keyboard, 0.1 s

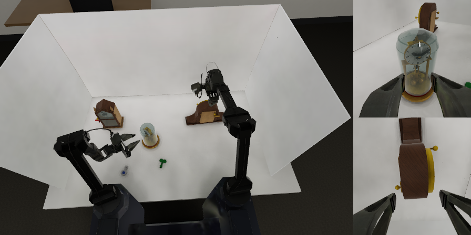R 174 879 667, 1 100 0, -10 1 99, 66. L -250 959 463, 77 26 58, 60 2 -80, 39. Camera 1092, -2 85 53, 100 2 0

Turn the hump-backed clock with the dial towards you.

R> f3 s1
